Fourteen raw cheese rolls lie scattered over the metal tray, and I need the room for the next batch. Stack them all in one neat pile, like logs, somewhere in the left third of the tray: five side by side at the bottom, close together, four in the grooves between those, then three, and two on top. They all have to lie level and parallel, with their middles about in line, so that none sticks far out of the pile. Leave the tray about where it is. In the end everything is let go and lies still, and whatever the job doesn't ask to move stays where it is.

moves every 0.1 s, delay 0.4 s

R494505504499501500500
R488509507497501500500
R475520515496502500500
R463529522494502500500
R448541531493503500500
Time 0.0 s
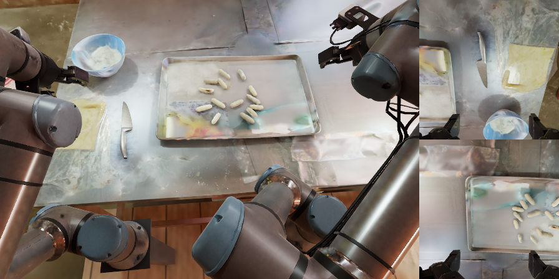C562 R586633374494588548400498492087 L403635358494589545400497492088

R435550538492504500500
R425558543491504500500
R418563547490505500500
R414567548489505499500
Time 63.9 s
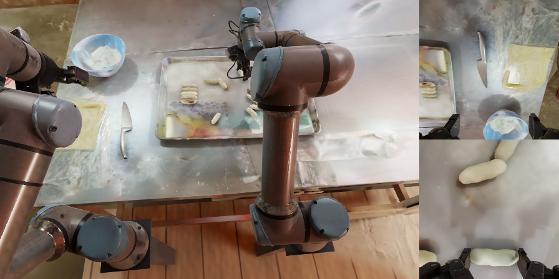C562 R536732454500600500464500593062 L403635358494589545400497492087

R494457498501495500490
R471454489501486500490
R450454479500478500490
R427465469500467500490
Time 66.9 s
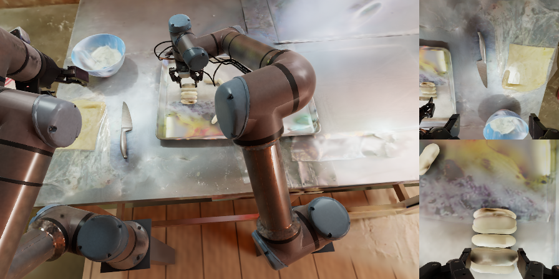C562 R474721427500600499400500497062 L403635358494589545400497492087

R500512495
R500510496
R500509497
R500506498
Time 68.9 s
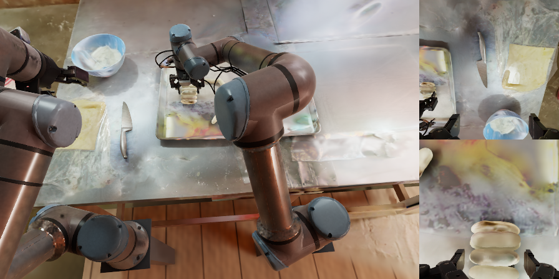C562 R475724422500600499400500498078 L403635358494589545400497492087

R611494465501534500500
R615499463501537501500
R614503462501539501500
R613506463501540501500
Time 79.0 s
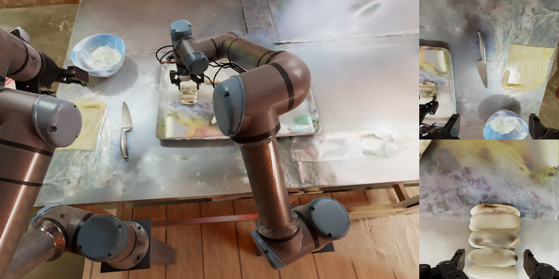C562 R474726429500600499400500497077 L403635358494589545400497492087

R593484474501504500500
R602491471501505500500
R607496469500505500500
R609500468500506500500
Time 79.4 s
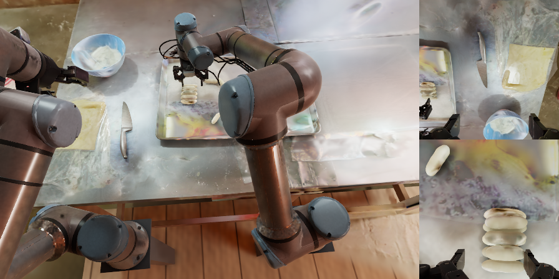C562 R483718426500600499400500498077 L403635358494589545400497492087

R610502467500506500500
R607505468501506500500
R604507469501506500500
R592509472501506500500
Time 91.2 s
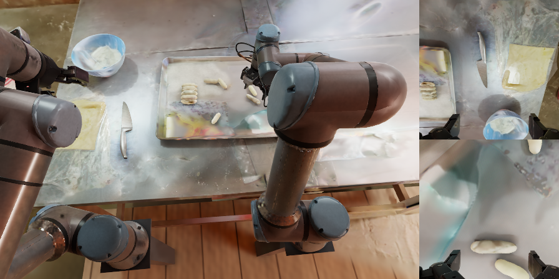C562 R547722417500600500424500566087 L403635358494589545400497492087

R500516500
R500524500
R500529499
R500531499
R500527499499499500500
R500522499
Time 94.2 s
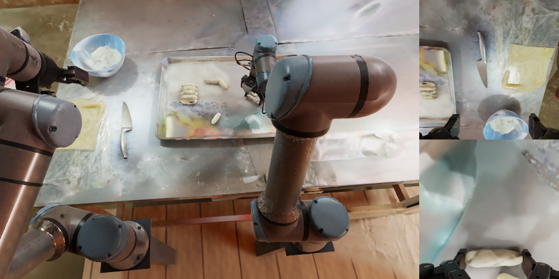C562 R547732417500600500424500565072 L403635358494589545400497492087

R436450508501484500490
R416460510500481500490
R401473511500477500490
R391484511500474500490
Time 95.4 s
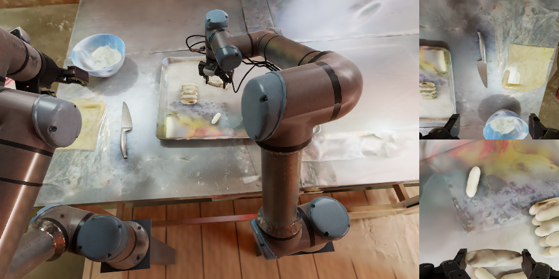C562 R495713424500600500403500525072 L403635358494589545400497492087

R468507502500486500490
R481505501501491500490
R489503500501495500490
R494502500
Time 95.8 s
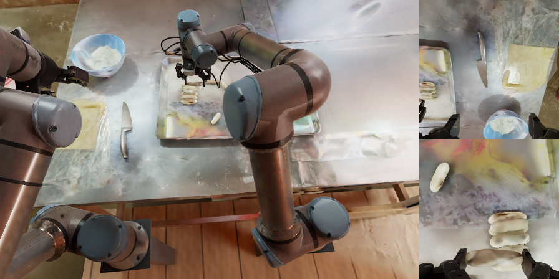C562 R479715425500600500400500507072 L403635358494589545400497492087

R496501501
R498500501
hold
hold
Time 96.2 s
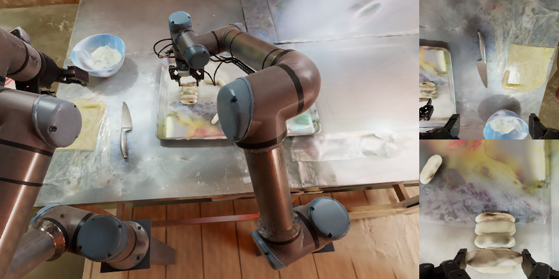C562 R475716425500600500400500500072 L403635358494589545400497492087

hold
hold
hold
R500501496
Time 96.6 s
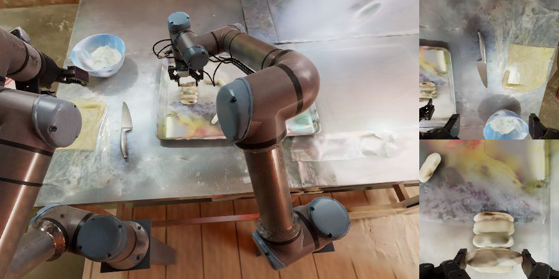C562 R474716426500600500400500499072 L403635358494589545400497492087

R500502492
R501506487
R501510482499501500490
R501512484
R501515487500502500490
R500515491
R500515494500502501490
R500512497
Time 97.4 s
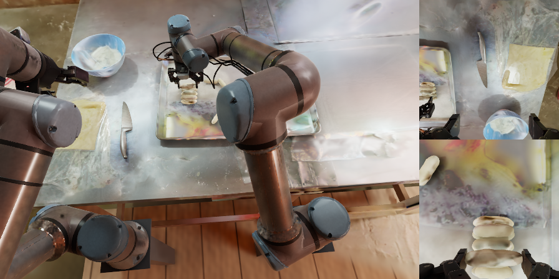C562 R474719422500600500400500499072 L403635358494589545400497492087

R500510498
R500508498
R501505499
R501503499
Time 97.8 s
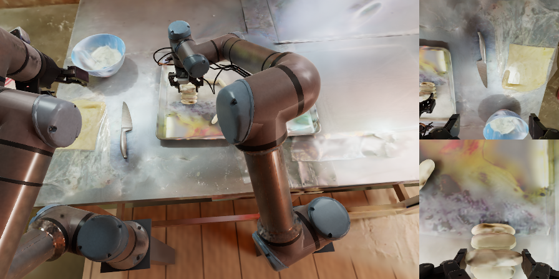C562 R474722421500600500400500501072 L403635358494589545400497492087

R501502499
R501502500
hold
hold
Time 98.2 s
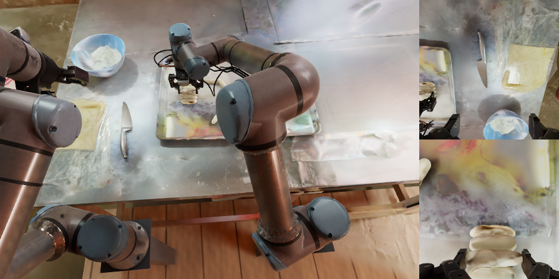C562 R474723420500600500400500501072 L403635358494589545400497492087

hold
R501500500500501499514
R501499500500501499510
R501499500500501499510
R500499500500500500510
R499492500500500500505
R498486500
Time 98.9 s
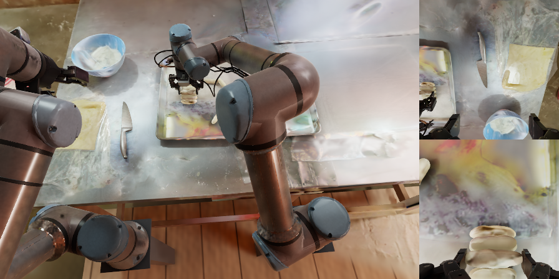C562 R474724420500600500400500502074 L403635358494589545400497492087

R504472494500496500500
R510460489501493501500
R530462471501479501500
R550470454500467501500
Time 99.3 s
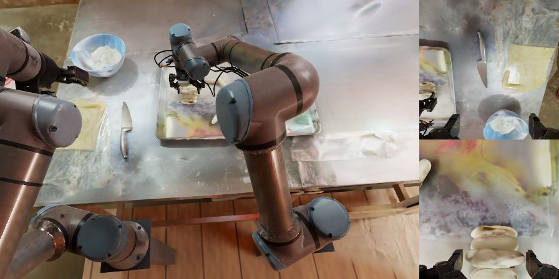C562 R475724420500600499400500502082 L403635358494589545400497492087

R566485440500453500500
R575497431500442500500
R572509433500436500500
R566517438500433501500
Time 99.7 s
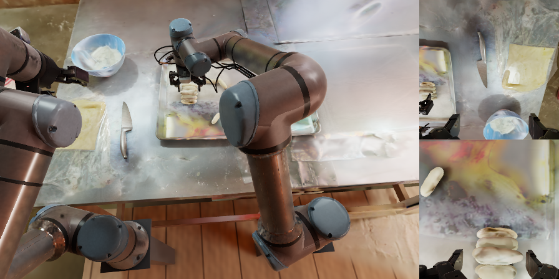C562 R481715415500600500401500488082 L403635358494589545400497492087

R549521453500438501500
R535522466500444501500
R521517479501460501500
R512511488501474500500
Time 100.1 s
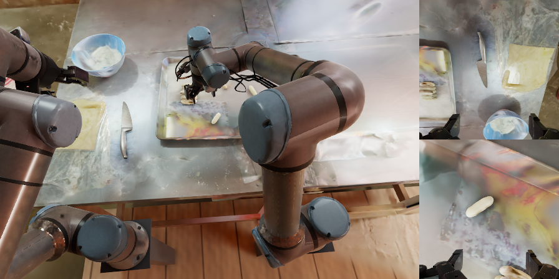C562 R496715401501600499415500447082 L403635358494589545400497492087

R506506494501486500500
R503502497500493500500
R501500499500497500500
hold
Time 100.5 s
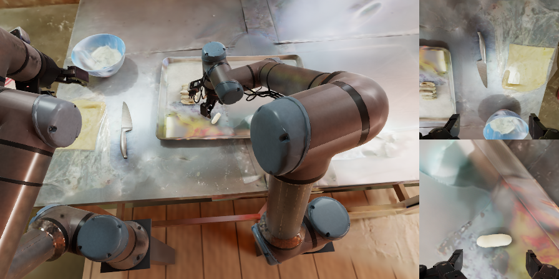C562 R504721392500600499446500416082 L403635358494589545400497492087

hold
hold
hold
hold
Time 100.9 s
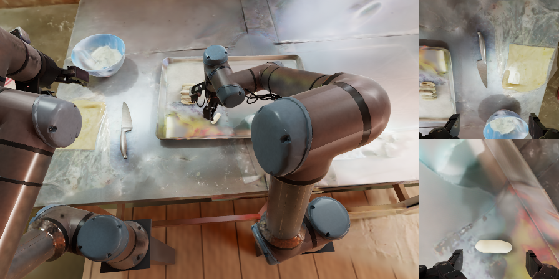C562 R505721392500600500449500414082 L403635358494589545400497492087

hold
R500504500
R499507500
R499516500
R499525500
R500529500
R500530500500501500500
R500526500
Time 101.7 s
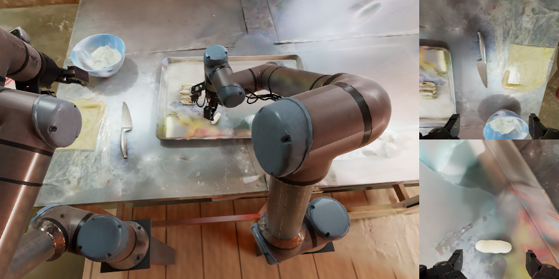C562 R504721392500600500449500414082 L403635358494589545400497492087

R500522500
R500515500
R500510500
R500506500
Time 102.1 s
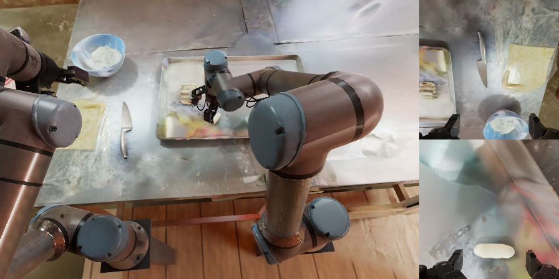C562 R504728392500600500449500414082 L403635358494589545400497492087

R500504500
R500503500
R500502499
hold
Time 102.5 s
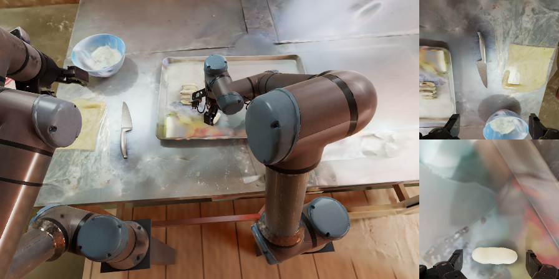C562 R504731392500600500449500414082 L403635358494589545400497492087

hold
hold
hold
hold
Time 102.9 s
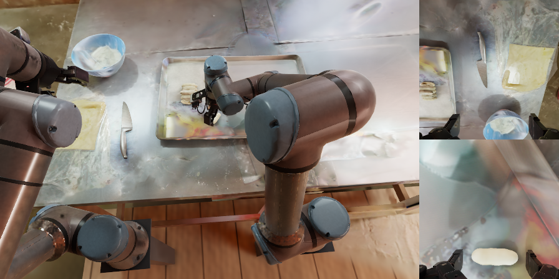C562 R504732392500600500449500414082 L403635358494589545400497492087

R500499500500500500460
R500499500500500500460
R500499500500500500460
hold
R499499501500500500460
R499499501500500500460
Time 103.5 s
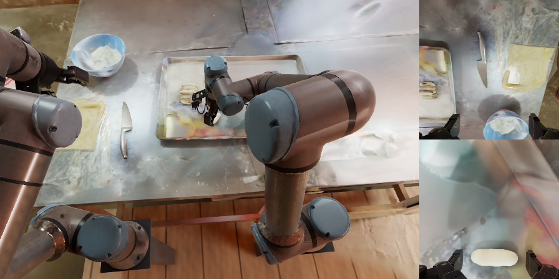C562 R504732392500600500449500414081 L403635358494589545400497492087

R499493501500500500460
R499487501501500500460
R499471501501502500490
R499456502501505500490
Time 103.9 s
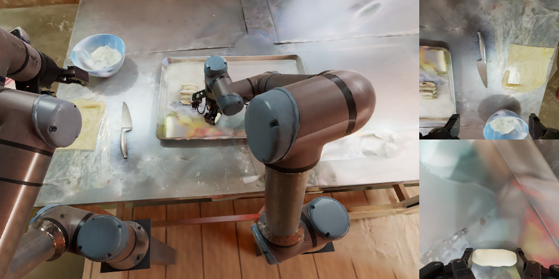C562 R505732392500600499448500414058 L403635358494589545400497492087

R486446518500514500490
R474441534500523500490
R457452555500534500490
R444464572500542501490
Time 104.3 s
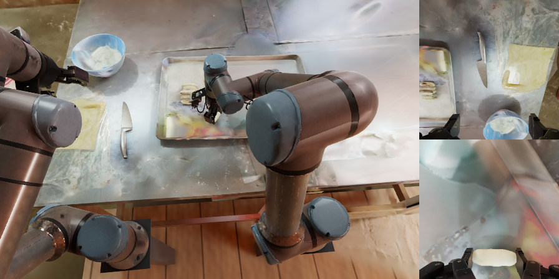C562 R504726392500600500447500415057 L403635358494589545400497492087

R436482581500548500490
R432493585500552500490
R437503579500553500490
R444508570500552500490
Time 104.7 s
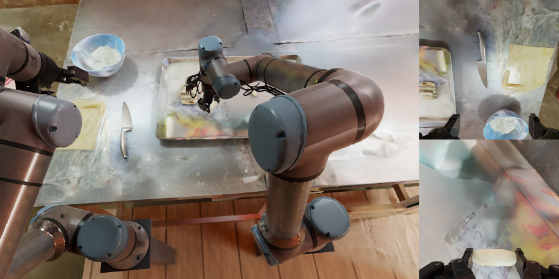C562 R495713404500600500428500431057 L403635358494589545400497492087

R457512554500547500490
R468513540500541500490
R480511525500529500490
R488509515500519500490
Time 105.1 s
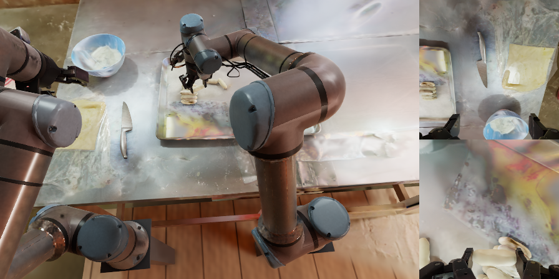C562 R482712421500600500407500463057 L403635358494589545400497492087

R494506508500510500490
R497505504500505500490
R498503501
R499503500
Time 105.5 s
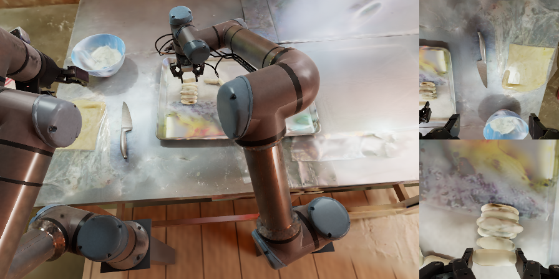C562 R475715431500600500400500494057 L403635358494589545400497492087

R499502500
hold
hold
hold
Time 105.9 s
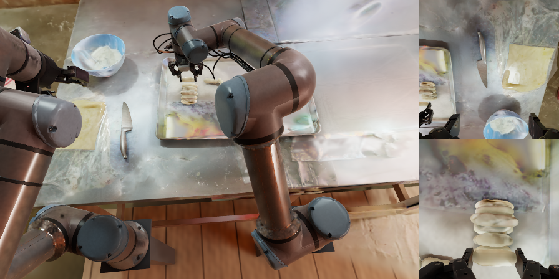C562 R474715431500600500400500498057 L403635358494589545400497492087

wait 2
R501501496
R501502493
R501506488
R501509484
R501512486
R501515488500501500490
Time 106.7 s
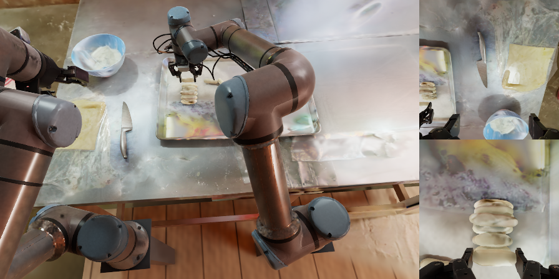C562 R474716431500600500400500498057 L403635358494589545400497492087

R501515491
R500514494
R500511495
R500509496
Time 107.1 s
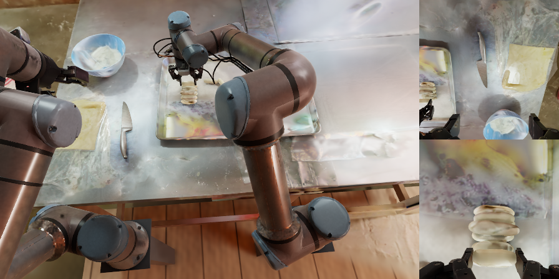C562 R474719428500600500400500497057 L403635358494589545400497492087

R501507497
R501505498
R501503499
R500502499
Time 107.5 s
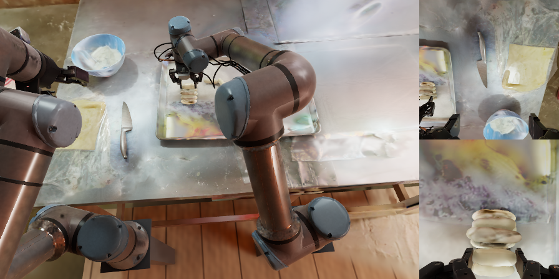C562 R474722427500600501400500498057 L403635358494589545400497492087

hold
hold
R500500499499501500521
R500500500500501500521
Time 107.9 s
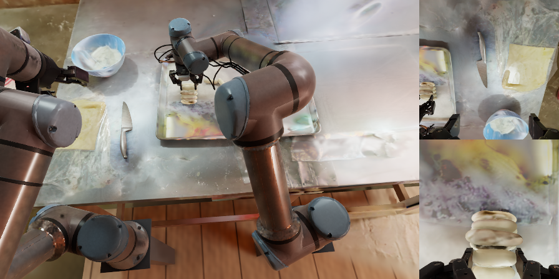C562 R474723426500600500400500498057 L403635358494589545400497492087

R500499500500500500521
R500499500500500500521
R500492500500500500515
R500486500
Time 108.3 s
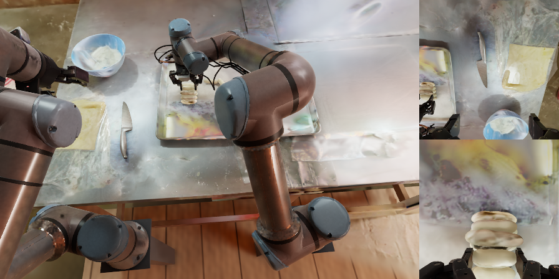C562 R474723426500600500400500499057 L403635358494589545400497492087

R508472504500503501500
R515459507500507501500
R541462517501520501500
R565469526501533500500
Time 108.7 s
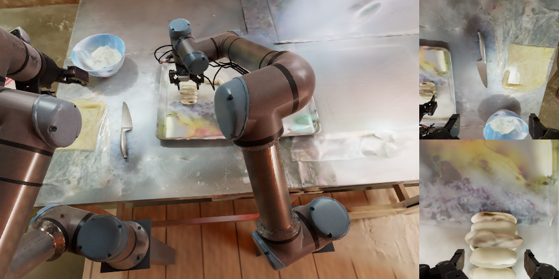C562 R474723426501600500400501499078 L403635358494589545400497492087

R584485533501547500500
R597498537500557500500
R593510535500563500500
R585518532501566500500
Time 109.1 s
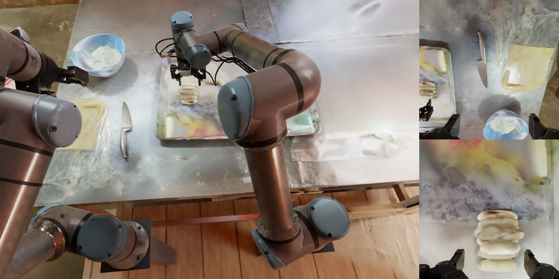C562 R480715428500600500400500508078 L403635358494589545400497492087

R563522524501561500500
R545523517501555500500
R528518511501539500500
R516514506500526500500
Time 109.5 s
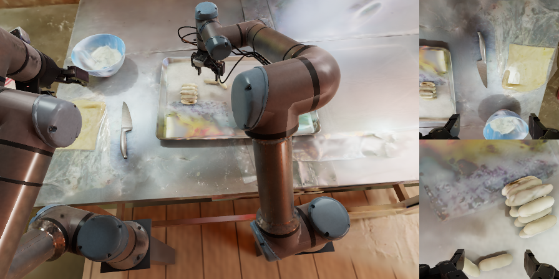C562 R504716437500600500419500559078 L403635358494589545400497492087

R509508503500514500500
R505504502500507500500
R503502501500503500500
R502501501
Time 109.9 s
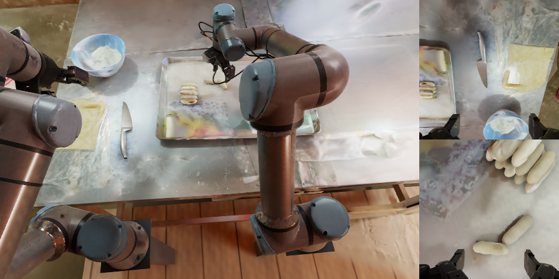C562 R512720440500600500444500583078 L403635358494589545400497492087

hold
hold
hold
hold
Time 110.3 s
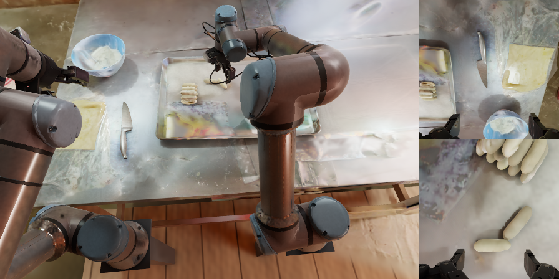C562 R513721440500600500449500586078 L403635358494589545400497492087

hold
R499503498
R498506497500501500500
R498515497
R498523498500503500500
R498527498500504500500
R498529499500504500500
R499525499500504500500
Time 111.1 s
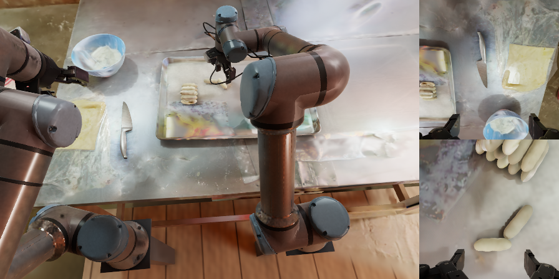C562 R513723440500600500450500586078 L403635358494589545400497492087

R499520499500503500500
R499514499
R499508499
R499505499
